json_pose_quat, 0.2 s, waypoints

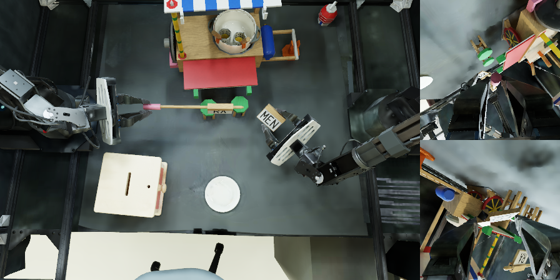R -6 -134 78, 76 40 -50, -63 62 -46, 49. L -7 192 163, 36 -70 -61, 87 1 50, 14. Camera -239 26 818, 22 1 -97, 2 -100 -1
{"right": {"position": [-0.006, -0.134, 0.078], "rotation": [0.498, -0.434, 0.750, -0.019], "gripper": 0.049}, "left": {"position": [-0.007, 0.192, 0.163], "rotation": [0.430, 0.698, 0.565, -0.090], "gripper": 0.014}}

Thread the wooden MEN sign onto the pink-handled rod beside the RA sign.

{"right": {"position": [-0.011, -0.128, 0.091], "rotation": [0.541, -0.487, 0.684, -0.054], "gripper": 0.038}, "left": {"rotation": [0.430, 0.699, 0.564, -0.089], "gripper": 0.000}}
